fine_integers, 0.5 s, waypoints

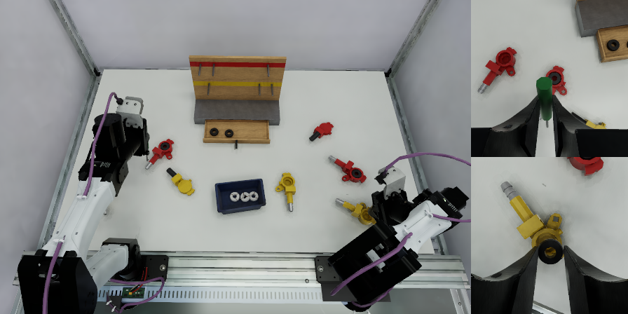R 154 -379 72, 62 29 -72, 44 -90 2, 30. L 330 279 175, 88 -13 -47, -15 -99 -1, 15. Camera -174 16 938, 50 0 -87, 1 -100 0
15411,-37933,7194,-27091,-6402,-10890,2960,33047,27853,17540,26234,-2039,15834,1463

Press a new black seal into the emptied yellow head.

15323,-37345,7195,-26842,-6268,-10920,0,33014,27851,17464,26264,-2009,15825,0
